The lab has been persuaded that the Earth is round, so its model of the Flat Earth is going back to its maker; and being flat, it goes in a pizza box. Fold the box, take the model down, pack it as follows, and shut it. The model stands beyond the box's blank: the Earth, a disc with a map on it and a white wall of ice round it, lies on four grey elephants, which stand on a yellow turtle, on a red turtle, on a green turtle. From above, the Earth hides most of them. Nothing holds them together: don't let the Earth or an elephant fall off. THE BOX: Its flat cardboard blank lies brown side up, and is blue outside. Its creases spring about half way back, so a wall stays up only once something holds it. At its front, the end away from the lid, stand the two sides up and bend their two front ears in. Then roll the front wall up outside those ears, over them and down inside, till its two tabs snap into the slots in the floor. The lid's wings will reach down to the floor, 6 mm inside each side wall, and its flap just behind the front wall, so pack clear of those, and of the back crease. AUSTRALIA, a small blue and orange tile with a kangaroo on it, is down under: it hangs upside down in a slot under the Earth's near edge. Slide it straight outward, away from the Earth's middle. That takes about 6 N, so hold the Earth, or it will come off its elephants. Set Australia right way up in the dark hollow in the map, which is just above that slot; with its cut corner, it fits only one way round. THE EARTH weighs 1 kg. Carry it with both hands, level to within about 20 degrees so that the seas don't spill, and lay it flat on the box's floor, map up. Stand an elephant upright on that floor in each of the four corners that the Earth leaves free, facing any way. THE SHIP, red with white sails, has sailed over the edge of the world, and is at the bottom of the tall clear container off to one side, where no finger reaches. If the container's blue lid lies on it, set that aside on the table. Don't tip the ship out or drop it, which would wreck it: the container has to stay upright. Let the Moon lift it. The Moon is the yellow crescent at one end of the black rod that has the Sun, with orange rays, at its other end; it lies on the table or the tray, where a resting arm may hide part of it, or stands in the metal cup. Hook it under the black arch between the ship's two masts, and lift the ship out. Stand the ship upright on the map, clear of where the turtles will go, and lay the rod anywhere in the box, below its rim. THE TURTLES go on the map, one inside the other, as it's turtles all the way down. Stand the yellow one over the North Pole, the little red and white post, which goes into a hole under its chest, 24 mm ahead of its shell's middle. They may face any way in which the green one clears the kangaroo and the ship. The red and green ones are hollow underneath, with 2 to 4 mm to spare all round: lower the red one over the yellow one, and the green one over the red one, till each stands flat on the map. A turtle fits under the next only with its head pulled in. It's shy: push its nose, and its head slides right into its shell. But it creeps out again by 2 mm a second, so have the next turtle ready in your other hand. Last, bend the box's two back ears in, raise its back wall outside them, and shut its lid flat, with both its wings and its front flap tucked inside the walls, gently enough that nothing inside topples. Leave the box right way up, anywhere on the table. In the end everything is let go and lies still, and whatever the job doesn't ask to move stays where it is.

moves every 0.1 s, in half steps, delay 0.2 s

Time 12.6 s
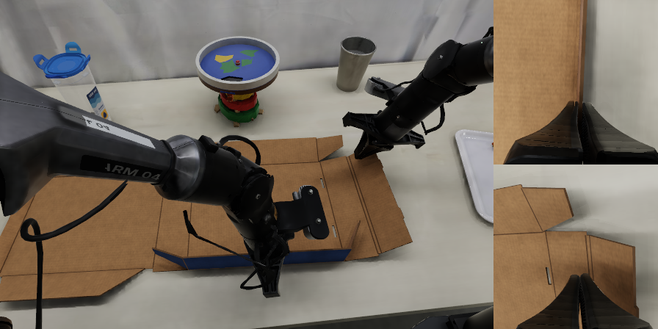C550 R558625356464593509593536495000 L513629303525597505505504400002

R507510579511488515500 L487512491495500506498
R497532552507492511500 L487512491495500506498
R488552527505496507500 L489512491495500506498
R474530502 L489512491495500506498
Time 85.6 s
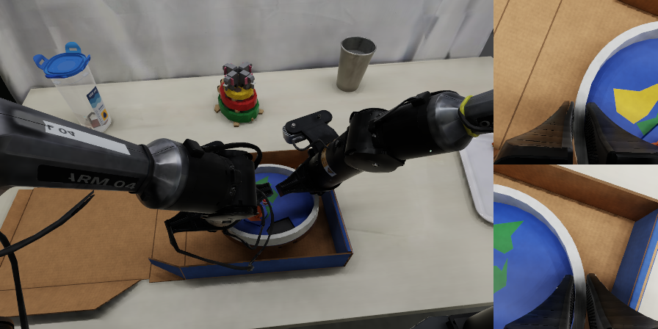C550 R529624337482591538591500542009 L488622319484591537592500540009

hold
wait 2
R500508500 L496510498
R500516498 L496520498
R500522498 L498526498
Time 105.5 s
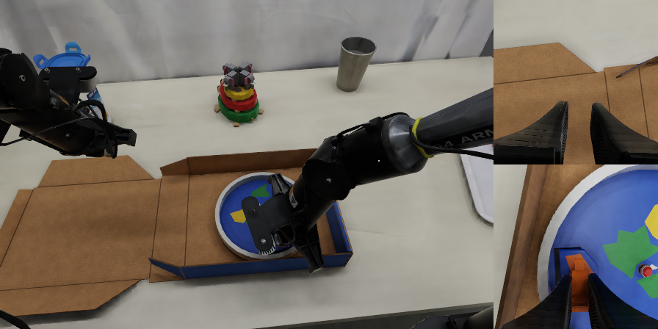C550 R515632312479598505467488594011 L440602339502592540600501492018

R502504498
hold
R500502500500500498514
R500502500500500498510
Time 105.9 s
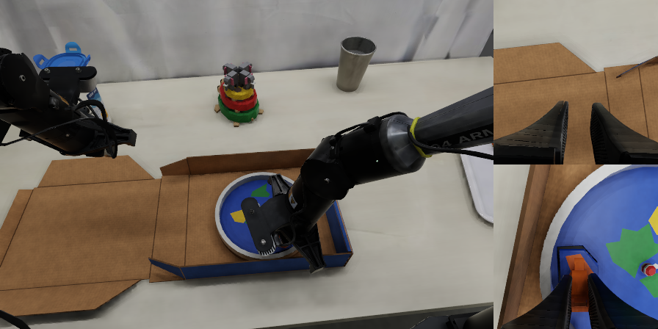C550 R515632311481598504467489594011 L440602339502592540600501492018

R500502500500500498508
hold
hold
hold
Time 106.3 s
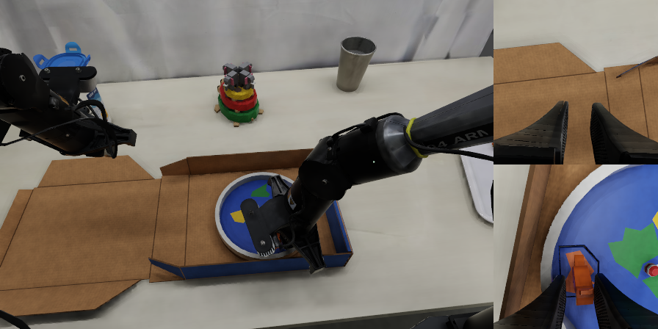C550 R515633311482598504466490594021 L440602339502592540600501492018

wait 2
R498496504
R495492508
R495492506
R500496504
hold
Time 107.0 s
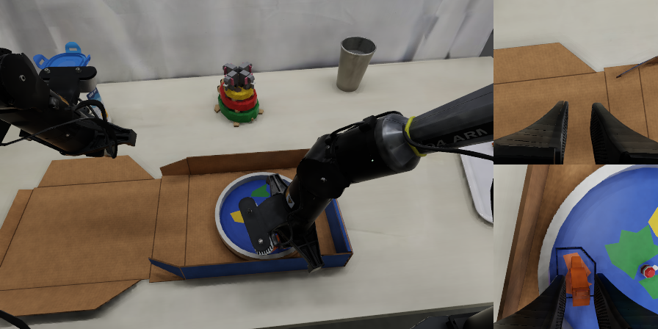C550 R515632311482598504466490594021 L440602339502592540600501492018

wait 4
R502474502 L488492521500492500507
R502448500 L476482540500484500507
R511432509500512502500 L465476557502478502512
R522428518500522504500 L458478563500474502509
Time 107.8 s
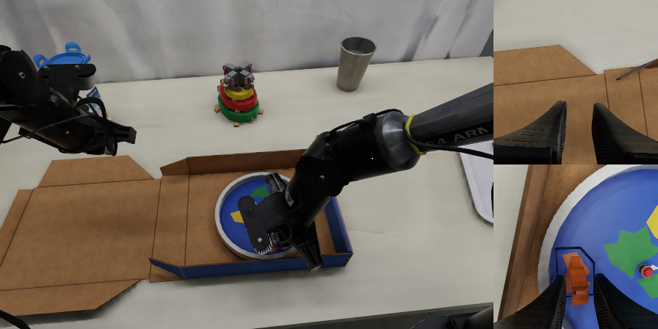C550 R515631311483598504466490594021 L440601341502591541600501494022

R540446530499536506500 L456482564500472502513
R549462536499544506500 L456482564498472502509
R555474539499548506500 L458482565500472502513
R559480537499550506500 L458482565500472502510
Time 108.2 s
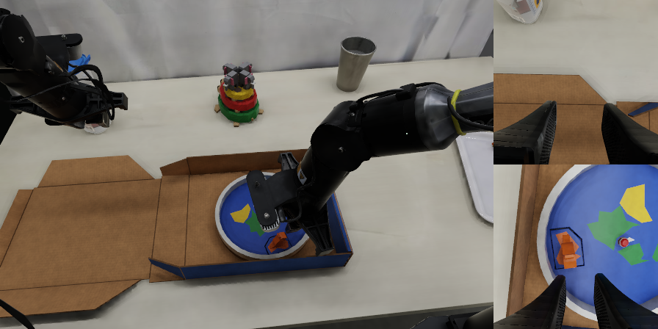C550 R519621314482598506478490597021 L434596352495590543600502508038

R559480535499550506500 L456484564502470502514
R557480535501550508500 L456486564502470502509
R557480535501548508500 L454488564504470502513
R557482535501548508500 L454488564504470504509
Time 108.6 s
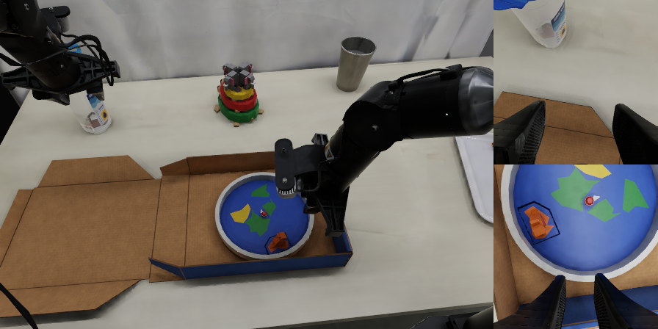C550 R527617321481598511505490599021 L427591363487589543597503523055

R553482535501548508500 L454490566506468505514
R551482535501548508500 L454490566506468505510
R551482533503546508500 L454492566508468503514
R551482533503546508500 L454494566508468503509
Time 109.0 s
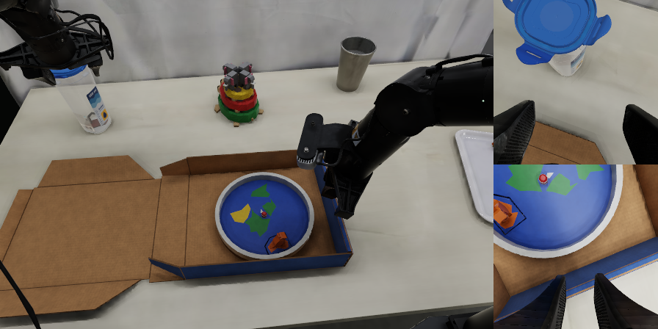C550 R536614327481597516532490594021 L420588375478587544592503539071

R553482533503546510500 L452498566510466503514
R553480535503548510500 L452500566510466503510
R553480535505548510500 L454508562510468503513
R551480535505548510500 L457514558510470505508
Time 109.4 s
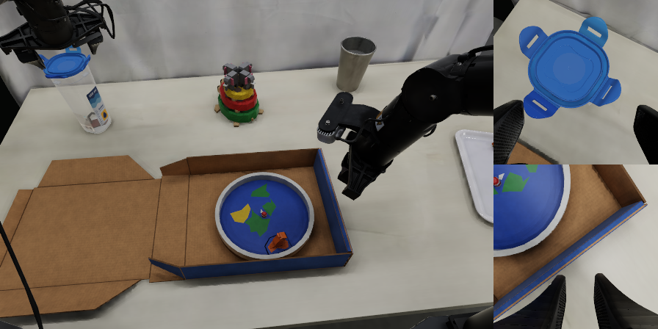C550 R545611333482596522555491583021 L413586387469584545583502555089

R551480535505546510500 L471514536506480503500
R551480537505546510500 L483512515502490502500
R551478539507546511500 L492510503
R552474543509548511500 L494506499
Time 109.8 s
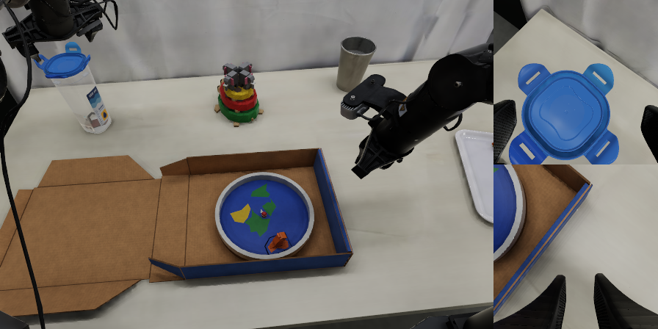C550 R553609338485595528576493565021 L408587396461581544575500566098

R535476533509532509500 L494506499
R531476533509530509500 L496508500
R529478531509528509500 L496506500
R529476533509528509500 L498506500
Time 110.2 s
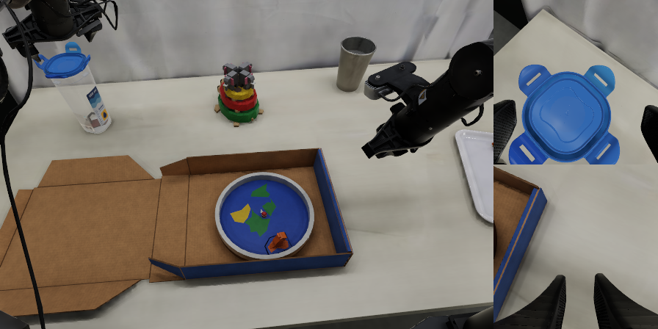C550 R561607343488594532589496546021 L408587396460580544574500567098

R522480526509522507500 L498504500
R518480526509518507500
R516482524510516505500
R516482524510514505500
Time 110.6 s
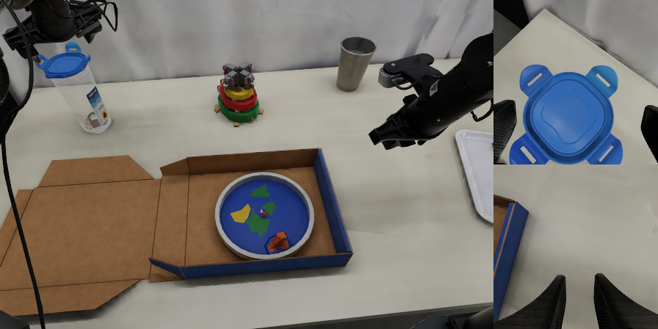C550 R566605346490593534594498534021 L407587396460581544574500567098

R514482523510514505500
R514482523508514505500
R514482523508514505500
R512484519508512505500
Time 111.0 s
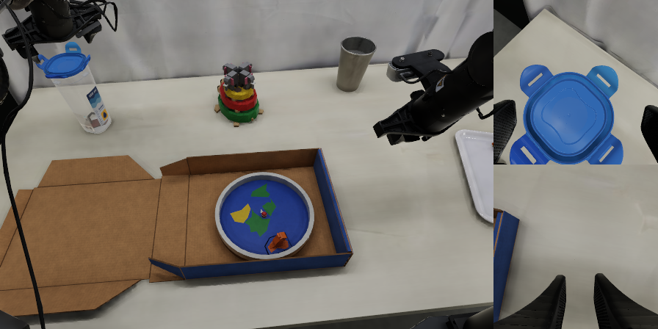C550 R568604347491593536596499527021 L407587396460581544574500567098

R507490515506508503500
R503492510506504503500
R501492510506502501500
R501492510
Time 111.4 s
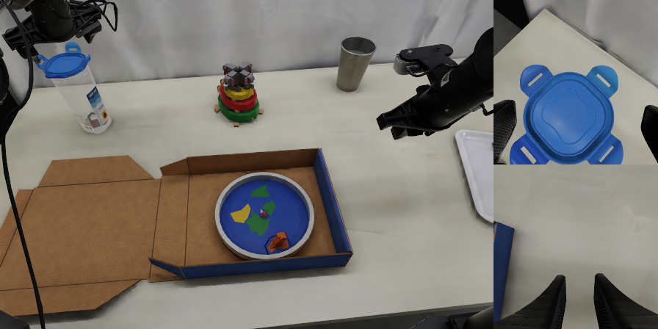C550 R570603349492592538598500521021 L407587396460581544574500567098

R499492510
R499492510
R499494508
R500496504
